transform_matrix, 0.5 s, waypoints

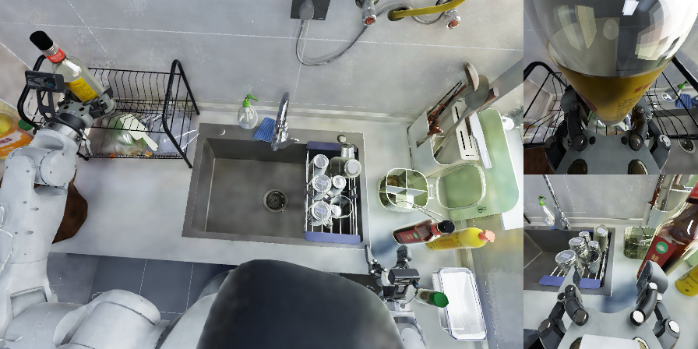R 338 -301 116, 95 29 -7, 29 -96 0, 104. L 475 583 342, 96 15 -23, 16 -99 1, 71. Camera 185 38 931, 31 9 -95, 28 -96 0
right matrix: 0.065 0.294 0.953 0.338 0.019 -0.956 0.294 -0.301 0.998 -0.001 -0.067 0.116; gripper: 0.104
left matrix: 0.228 0.158 0.961 0.475 0.042 -0.987 0.152 0.583 0.973 0.006 -0.232 0.342; gripper: 0.071

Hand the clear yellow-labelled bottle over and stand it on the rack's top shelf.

right matrix: 0.085 0.203 0.976 0.338 0.016 -0.979 0.202 -0.335 0.996 -0.002 -0.087 0.099; gripper: 0.105
left matrix: 0.222 0.285 0.932 0.493 0.072 -0.958 0.276 0.622 0.972 0.006 -0.233 0.324; gripper: 0.032
